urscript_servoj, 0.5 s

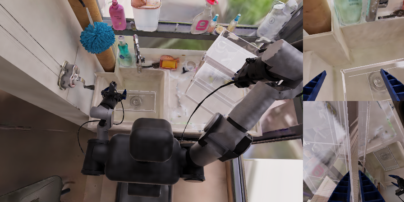R joints 4 -174 35 -45 163 106 2, 348 -367 542, 31 2 -95, -80 54 -25, 14. L joints -3 9 5 -137 -167 -80 -85, 433 222 81, 79 -11 -61, -14 -99 -1, 102. Camera -2 -22 1209, 31 0 -95, 6 -100 2
servoj([0.0654, -3.0286, 0.6032, -0.7839, 2.8520, 1.8501, 0.0375]) # right
rq_move(220) # right
servoj([-0.0469, 0.1601, 0.0893, -2.3852, -2.9079, -1.3885, -1.4901]) # left
rq_move(0) # left

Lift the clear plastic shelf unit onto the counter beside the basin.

servoj([0.0943, -3.0262, 0.5521, -0.7672, 2.8335, 1.8580, 0.0241]) # right
rq_move(255) # right
